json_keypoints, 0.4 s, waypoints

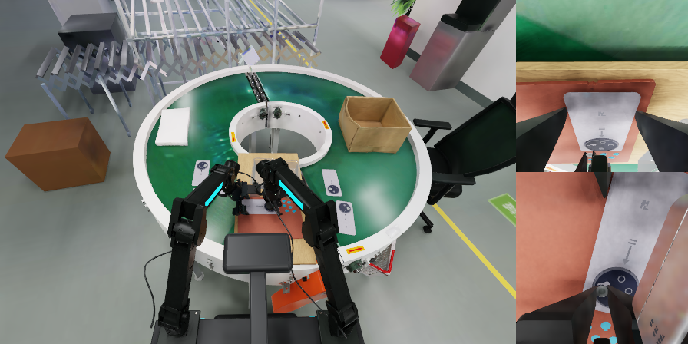R 410 -50 86, 0 -1 -100, 96 27 -1, 12. L 428 48 71, 1 -47 -88, 100 1 1, 74. Camera -104 27 922, 64 -2 -76, -1 -100 2
{"right": {"points": [410.8, -49.3, 206.3, 395.0, -54.2, 86.4, 425.6, -45.8, 86.2]}, "left": {"points": [426.9, 103.5, 177.5, 474.7, 48.1, 71.6, 381.2, 47.2, 71.1]}}

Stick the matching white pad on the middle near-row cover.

{"right": {"points": [411.5, -50.2, 197.4, 402.3, -53.1, 77.4, 421.6, -47.9, 77.5]}, "left": {"points": [426.7, 103.5, 177.5, 466.9, 48.0, 71.5, 388.7, 47.3, 71.0]}}
